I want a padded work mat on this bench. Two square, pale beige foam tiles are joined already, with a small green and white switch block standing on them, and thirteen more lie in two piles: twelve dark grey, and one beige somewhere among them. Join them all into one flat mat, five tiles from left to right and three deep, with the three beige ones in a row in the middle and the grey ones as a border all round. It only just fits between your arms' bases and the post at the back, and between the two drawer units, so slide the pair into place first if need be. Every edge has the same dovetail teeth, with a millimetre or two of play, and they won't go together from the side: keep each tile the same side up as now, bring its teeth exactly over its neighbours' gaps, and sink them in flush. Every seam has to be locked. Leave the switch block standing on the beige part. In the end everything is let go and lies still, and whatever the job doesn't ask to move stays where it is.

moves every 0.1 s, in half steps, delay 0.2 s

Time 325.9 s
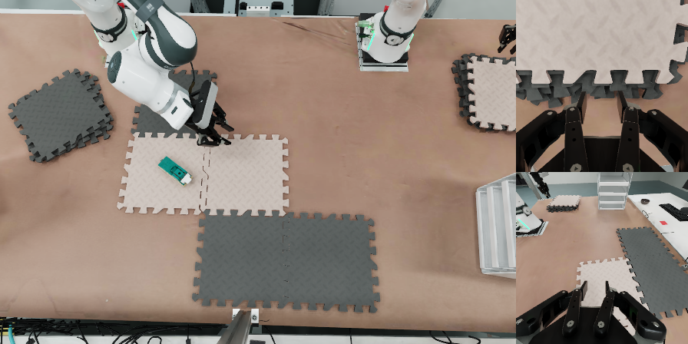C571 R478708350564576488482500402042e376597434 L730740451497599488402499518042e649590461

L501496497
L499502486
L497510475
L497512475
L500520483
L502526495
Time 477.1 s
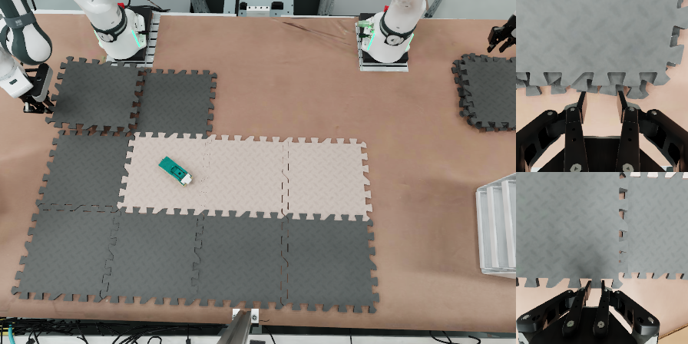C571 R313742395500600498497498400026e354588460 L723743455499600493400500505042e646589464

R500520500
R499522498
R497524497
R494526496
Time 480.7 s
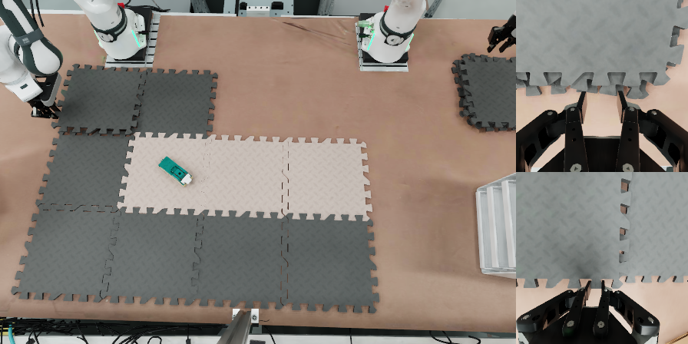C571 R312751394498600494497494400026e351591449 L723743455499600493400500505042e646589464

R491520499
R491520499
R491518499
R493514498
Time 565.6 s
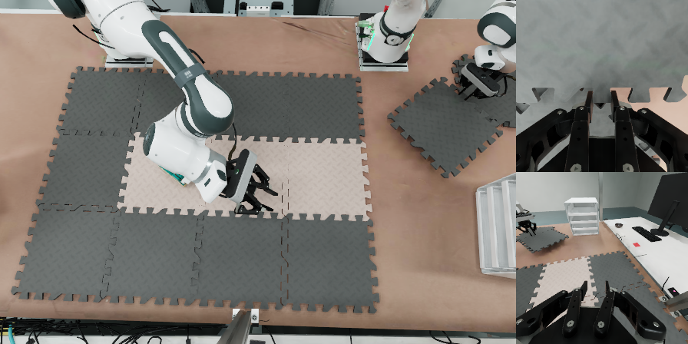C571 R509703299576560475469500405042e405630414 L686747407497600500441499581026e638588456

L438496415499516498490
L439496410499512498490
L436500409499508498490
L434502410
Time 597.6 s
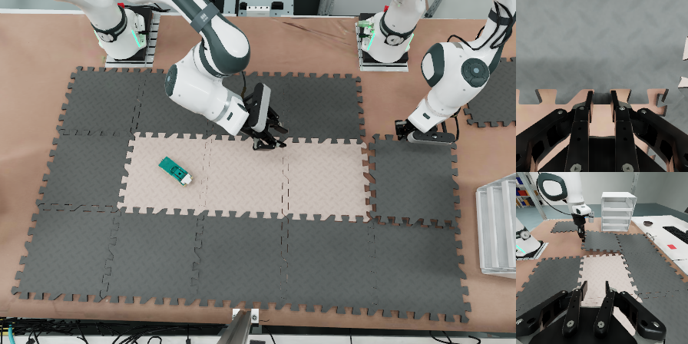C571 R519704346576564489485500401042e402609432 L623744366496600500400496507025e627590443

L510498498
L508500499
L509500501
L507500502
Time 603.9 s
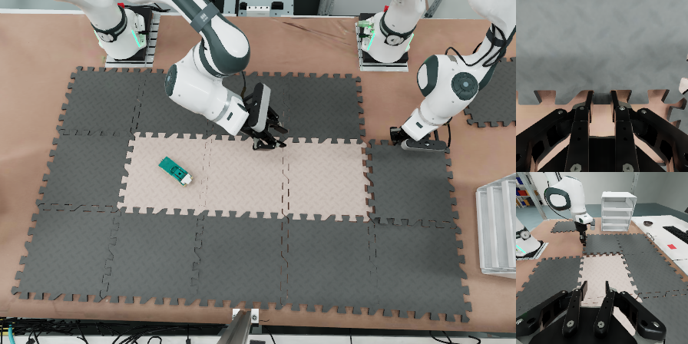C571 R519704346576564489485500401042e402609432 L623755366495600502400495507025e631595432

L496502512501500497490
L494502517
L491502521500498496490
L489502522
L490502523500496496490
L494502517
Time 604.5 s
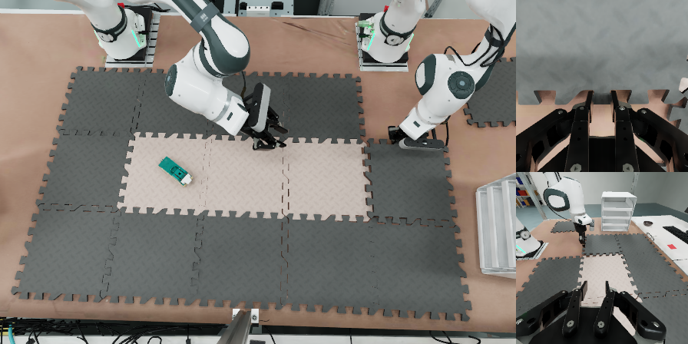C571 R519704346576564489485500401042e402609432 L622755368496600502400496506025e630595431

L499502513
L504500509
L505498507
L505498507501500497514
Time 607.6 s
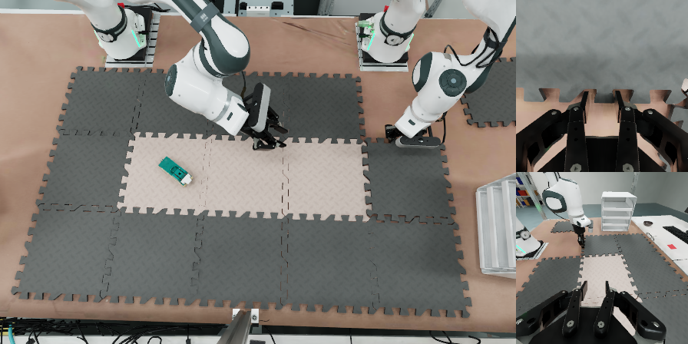C571 R519704346576564489485500401042e402609432 L622756369500600501400500505036e629595431

L495520481
L493522483
L494520491503500503504
L494518496
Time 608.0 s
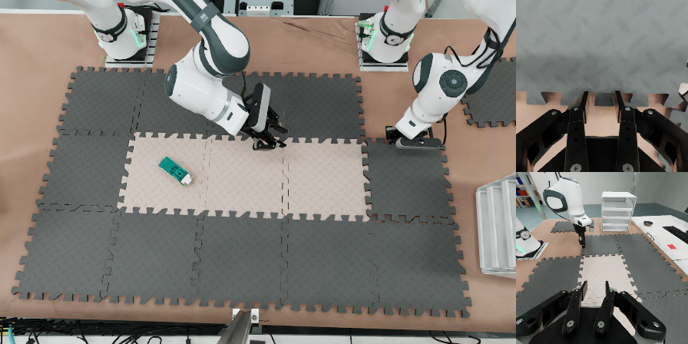C571 R519704346576564489485500401042e402609432 L622755367500600501400500505036e629595431

L494498496503500503506
L494478496
L494446496
L495414493
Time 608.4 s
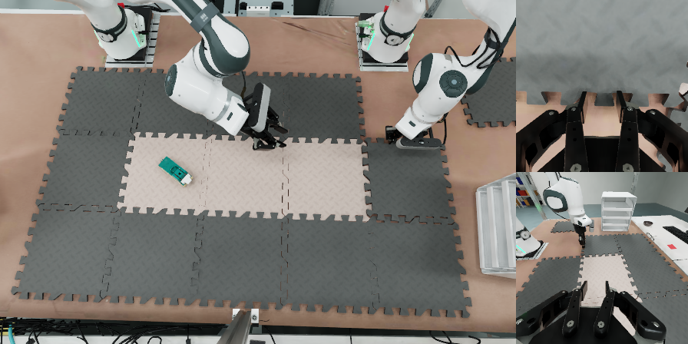C571 R519704346576564489485500401042e402609432 L622755368500600501400500505041e629595432

L497424493
L498444494
L497474499
L495498504500502506500
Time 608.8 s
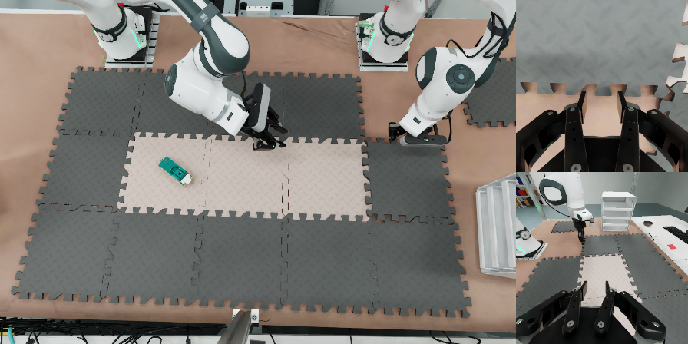C571 R519704346576564489485500401042e402609432 L622746367501600502400501504042e627592439

L493508505502502506500
L493510503502502506500
L493508498
L494506496
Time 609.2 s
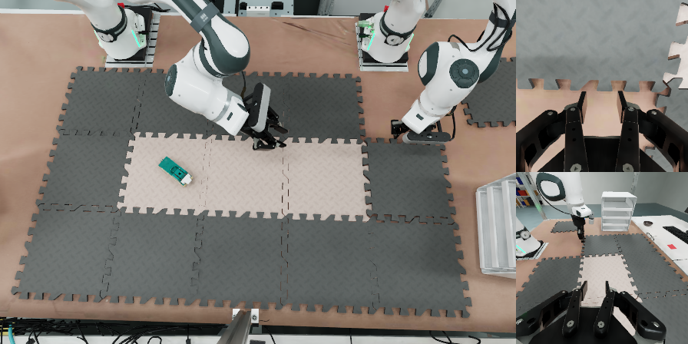C571 R519704346576564489485500401042e402609432 L622744367501600502400501504042e626590443

L496506495
L496506495
L498506494
L498506494
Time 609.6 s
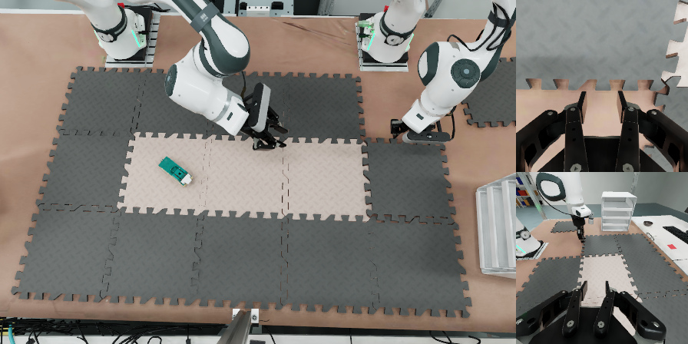C571 R519704346576564489485500401042e402609432 L622744368500600502400500505042e626590443

L498504494
L499502492
L499500492
L499498492
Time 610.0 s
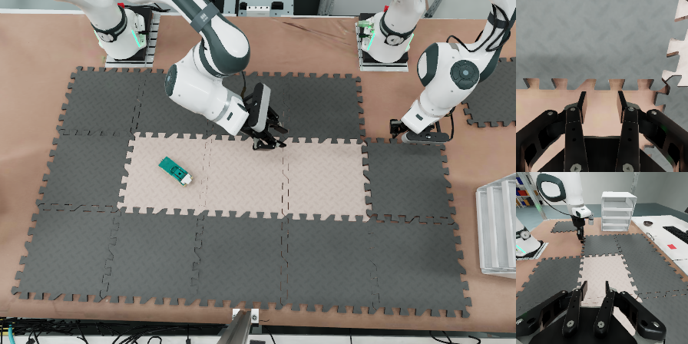C571 R519704346576564489485500401042e402609432 L621745368499600503400499505042e626590442

L500498496
hold
hold
hold
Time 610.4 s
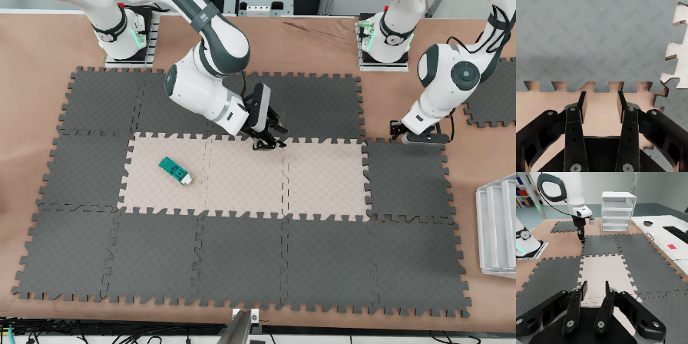C571 R519704346576564489485500401042e402609432 L621745367499600502400499505042e626591442

L502514510498500501500
L502526516497500503500
L504540526
L507546534497500503500
L509542533
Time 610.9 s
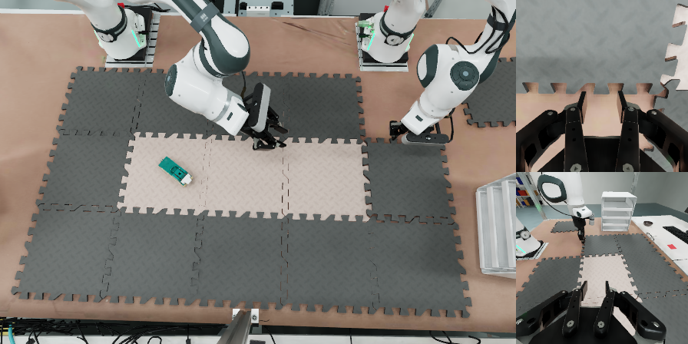C571 R519704346576564489485500401042e402609432 L621746367498600501400498505042e626591441

L508536525
L507530517
L506522510
L506520509
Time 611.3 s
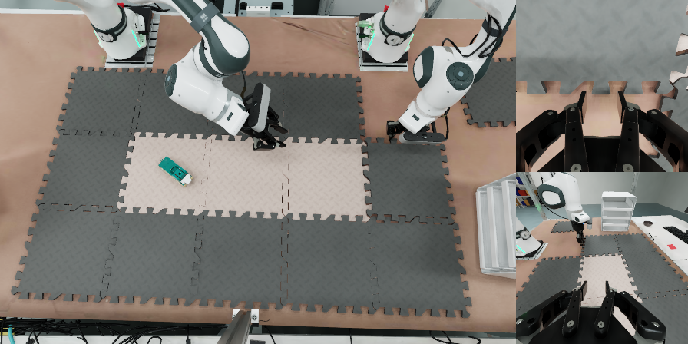C571 R519704346576564489485500401042e402609432 L621752370497600501400497504042e628593437

L506518509
L505516507
L502514506
L502512506
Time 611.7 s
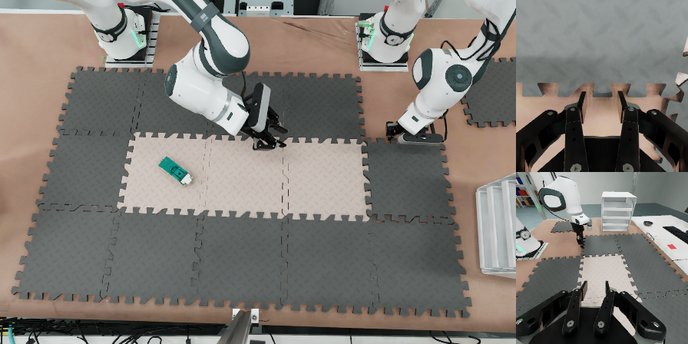C571 R519704346576564489485500401042e402609432 L621755371496600500400496504042e629594434

L500510504
L500508504
L499508503
L501508502
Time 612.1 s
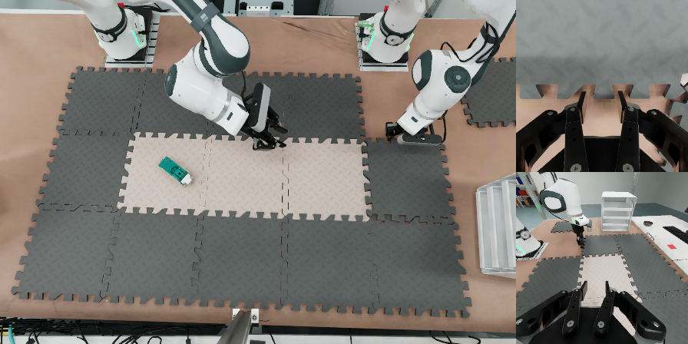C571 R519704346576564489485500401042e402609432 L622756371496600500400496505042e630595432

L501508502
L501506502
L499504503
hold
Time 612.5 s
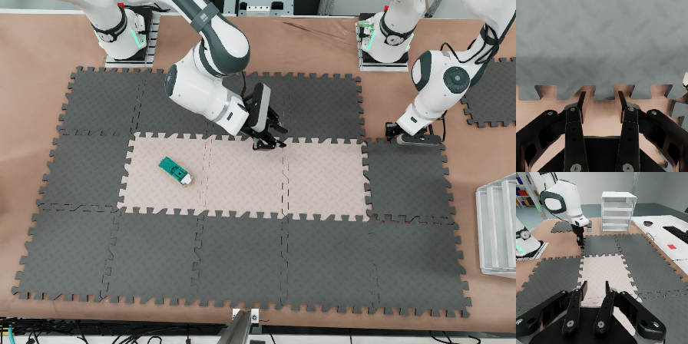C571 R519704346576564489485500401042e402609432 L622757371496600500400496505042e630595431

hold
hold
hold
hold
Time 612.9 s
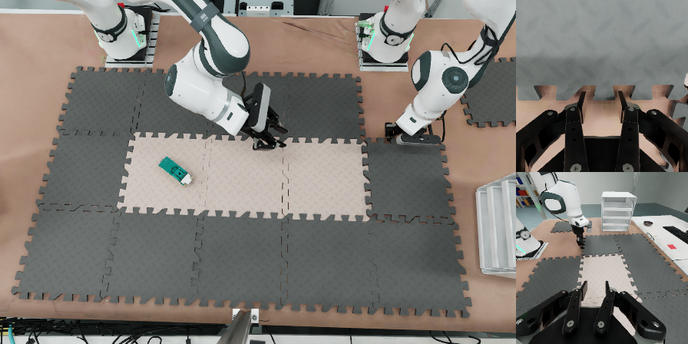C571 R519704346576564489485500401042e402609432 L622758371497600500400497505042e630595431

hold
hold
L501500502500500500460
L501500502500500500460
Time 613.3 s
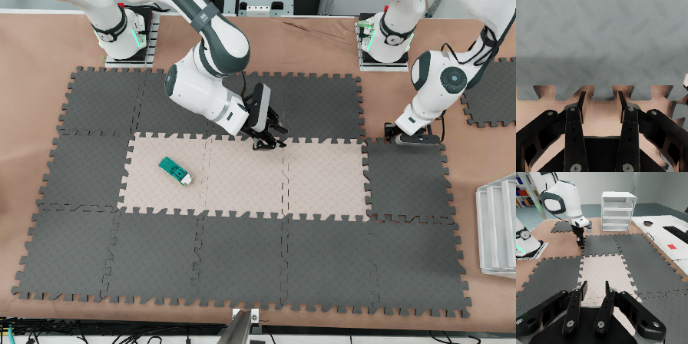C571 R519704346576564489485500401042e402609432 L622758371497600500400497505042e629595431

L501500502500500500460
L501500502500500500474
L501500502500500500474
L501500502500500500474
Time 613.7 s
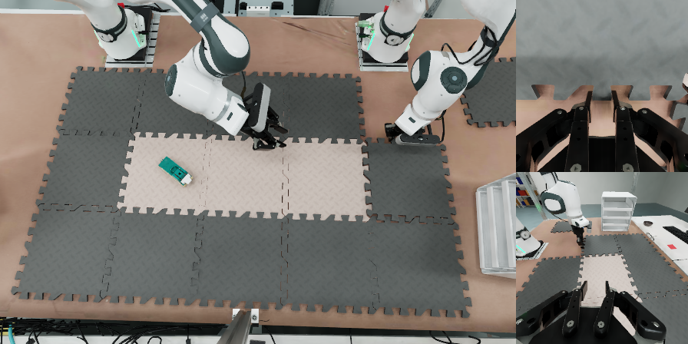C571 R519704346576564489485500401042e402609432 L622758371497600500400497505026e629595431

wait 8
L500498500
L500498500503498501490
hold
L499496498
L499496498504496500490
L499494498506496500490
L499494498506496500490
L499494496
L499494496
L499496496
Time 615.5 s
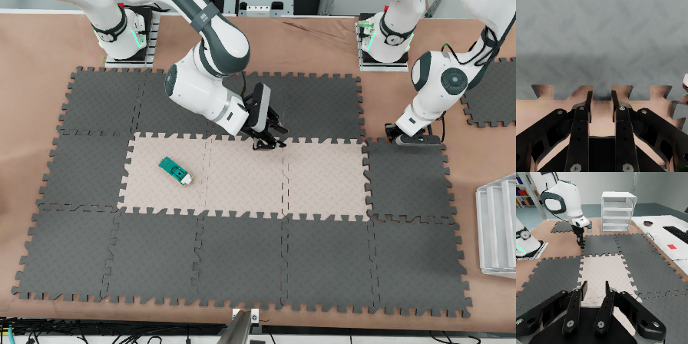C571 R519704346576564489485500401042e402609432 L622758371498600502400497504026e629595431

L499496496501498502514
L497496497501498502510
L497496497500498500510
hold
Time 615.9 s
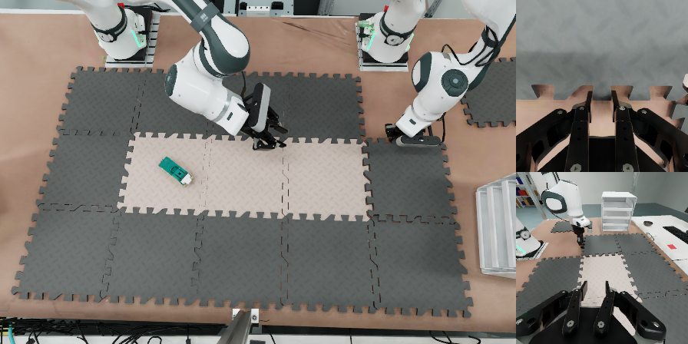C571 R519704346576564489485500401042e402609432 L622757371497600503400497503028e629595431

hold
hold
hold
hold
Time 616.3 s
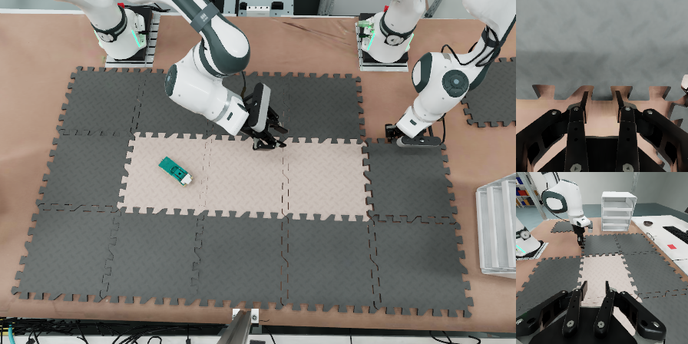C571 R519704346576564489485500401042e402609432 L622757371497600503400497502035e630595431

hold
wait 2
L504498500
L506504504
L505508507
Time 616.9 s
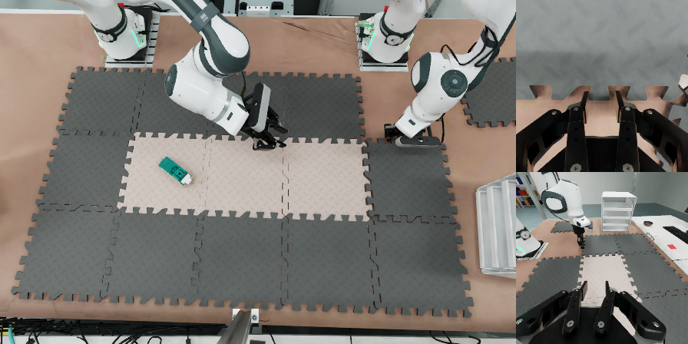C571 R519704346576564489485500401042e402609432 L621757371497600503400497503035e629595431

L503508507
L500508506
L499508503
L500508500
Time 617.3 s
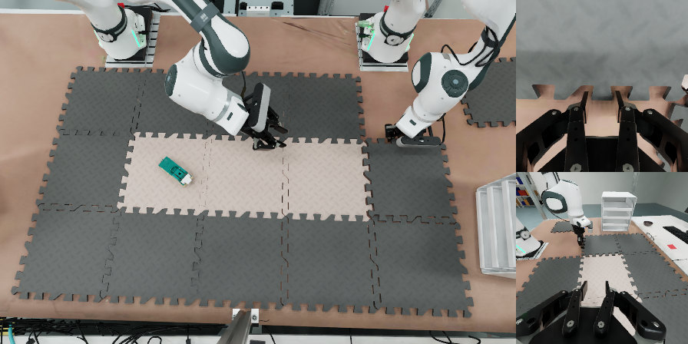C571 R519704346576564489485500401042e402609432 L622757371498600503400497502035e629595431

L499508496
L499508492
L500508489
L499508486
L499508486
L499510486
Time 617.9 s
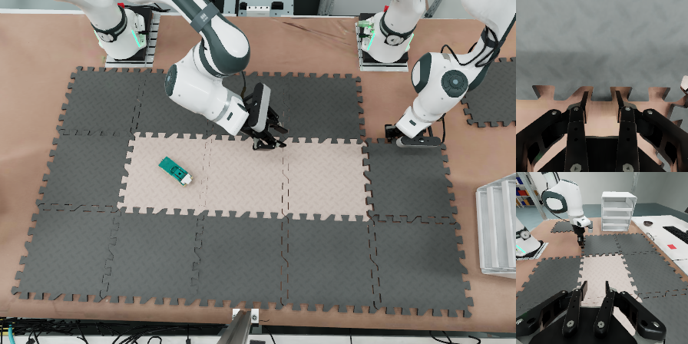C571 R519704346576564489485500401042e402609432 L622757370498600503400498502035e629595431

L499512486
L499512486
L499514486
L499516486
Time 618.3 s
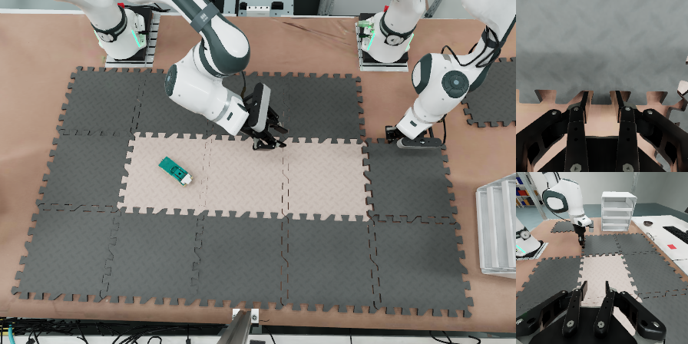C571 R518704346576564489485500401042e402609432 L622756369498600502400498502035e629595431

L499518487
L499518492
L499516498503502501505
L500514504503502501505
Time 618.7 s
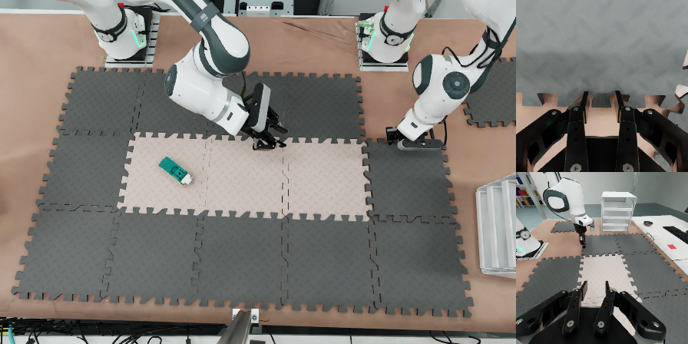C571 R518704346576564489485500401042e402609432 L622756367498600501400498502035e629595431

L500496504503502501507
L500476504
L499444503
L498412501
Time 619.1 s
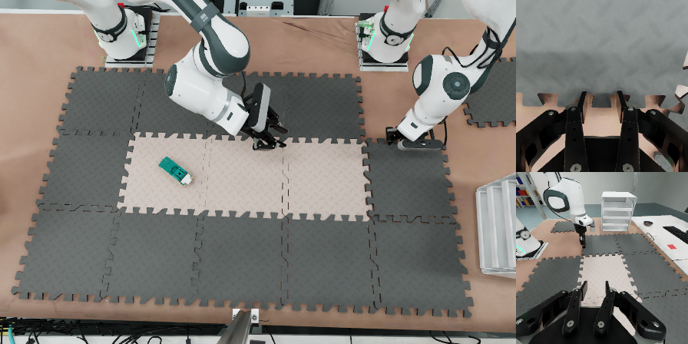C571 R518704346576564489485500401042e402609432 L622756367498600502400498502041e629595432

L503420501
L506442504
L509472507
L507496512
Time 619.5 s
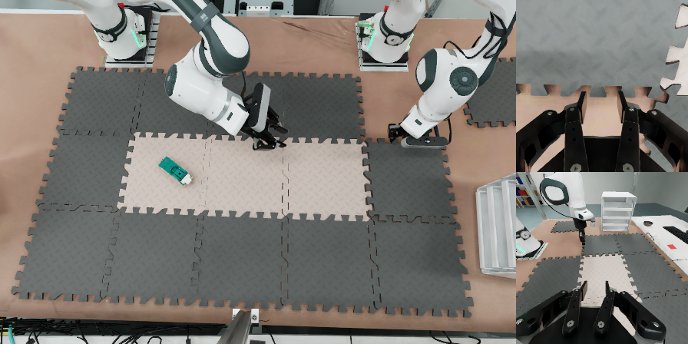C571 R518704346576564489485500401042e402609432 L620747366498600503400497501042e627592438

L506508515
L505510513
L505508507
L503504501
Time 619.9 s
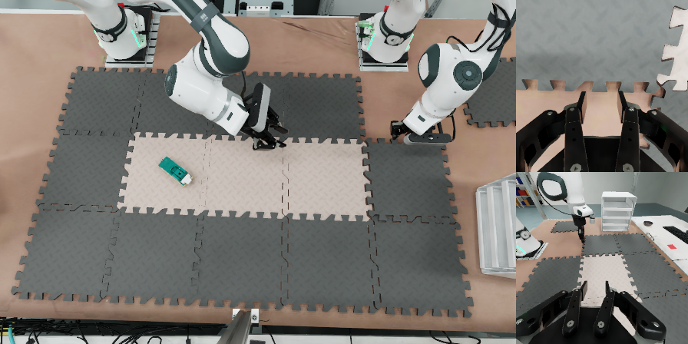C571 R518704346576564489485500401042e402609432 L621744367498600503400498502042e626590442

L500502496
L498500494
L498500494
L498500494
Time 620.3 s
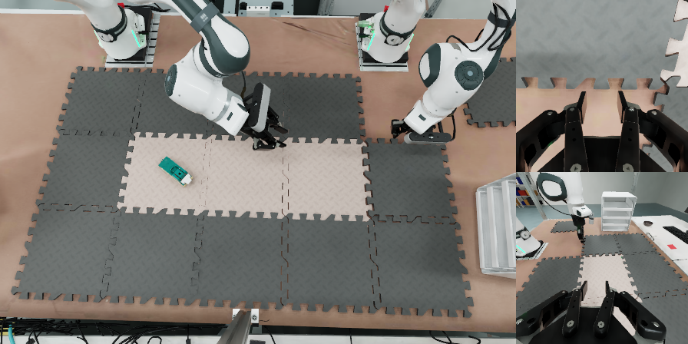C571 R518704346576564489485500401042e402609432 L622744368498600503400497503042e626590442

L499502496
hold
hold
hold
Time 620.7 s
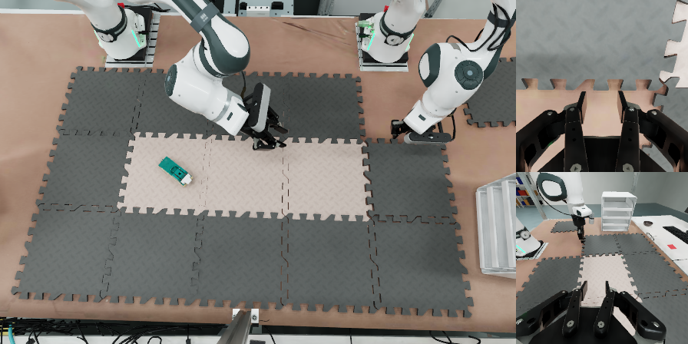C571 R518704346576564489485500401042e402609432 L622744367497600503400497503042e626590442

hold
L499522509498500501500
L500540515
L501558523496502501500
L502570527
L504564520
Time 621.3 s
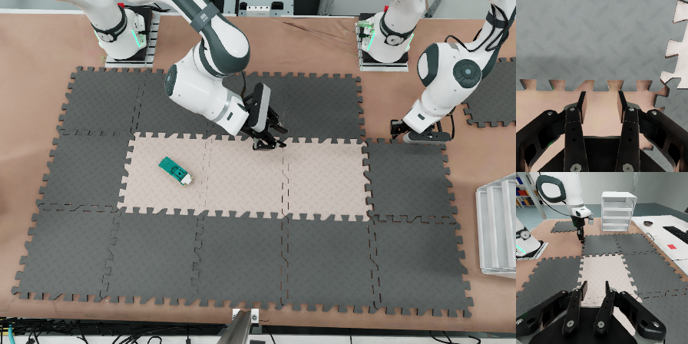C571 R518704346576564489485500401042e402609432 L621746368497600501400497503042e626591441

L506554510
L506542504499502498493
L505536502499502498493
L503524501501502497493
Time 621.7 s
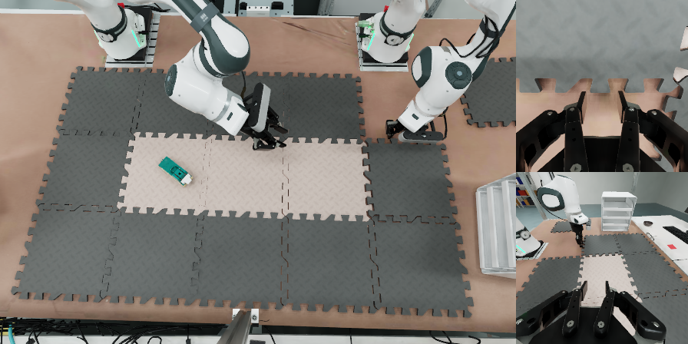C571 R518704346576564489485500401042e402609432 L621755372496600500400496503042e628593435

L501516502
L499508496
L499504487
L500504483
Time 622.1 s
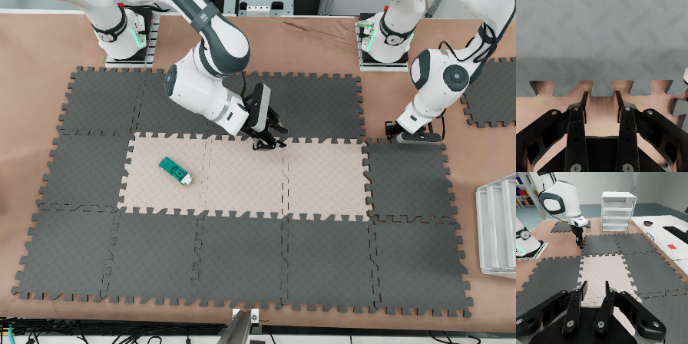C571 R518704346576564489485500401042e402609432 L622758373495600500400495504035e630595431

L501504480
L502504478
L502506478
L500506478
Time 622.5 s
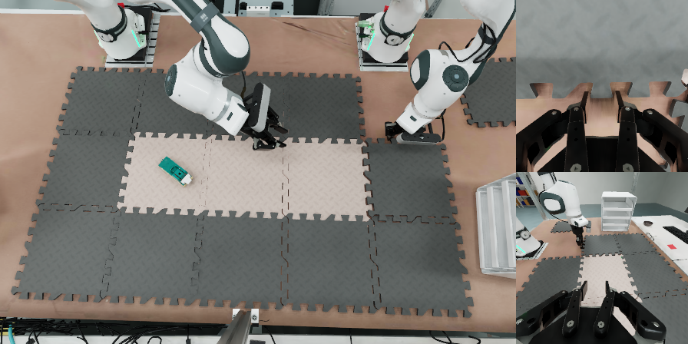C571 R518704346576564489485500401042e402609432 L622758372496600499400496504035e629595431

L500508478
L500508478
L500508478
L501508480
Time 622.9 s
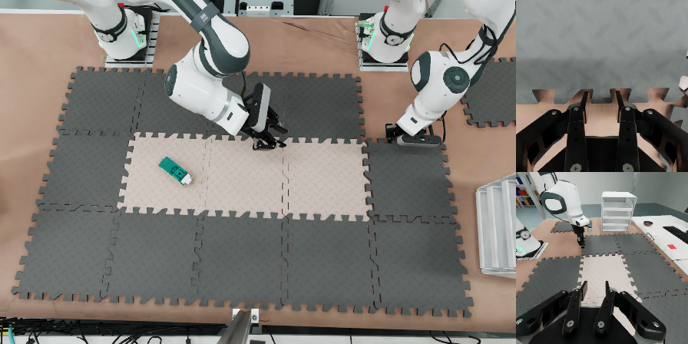C571 R518704346576564489485500401042e402609432 L621757369495600499400496504035e629595431

L501508480
L503508486
L503506490
L503504497505500496505
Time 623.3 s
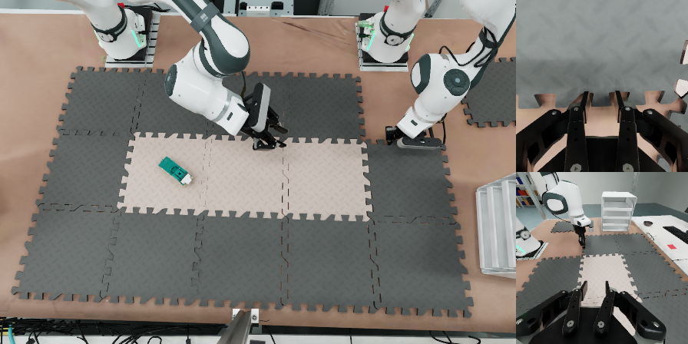C571 R518704346576564489485500401042e402609432 L621757367495600498400495504035e630596430

L503502503505500496505
L503482503505500496507
L503464503505500496500
L503430503505500496500
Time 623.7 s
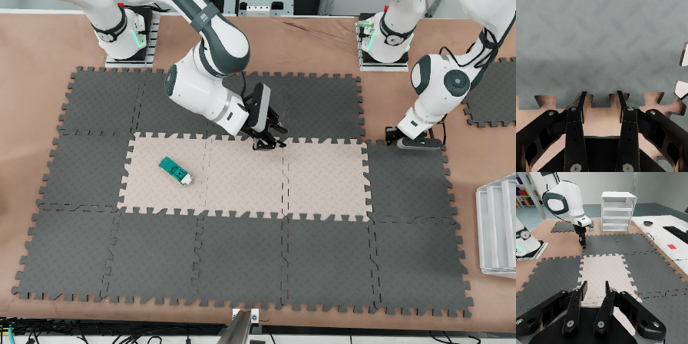C571 R518704346576564489485500401042e402609432 L621757367495600498400495504040e629596430

L503398503
L505406502
L509428505
L508456510
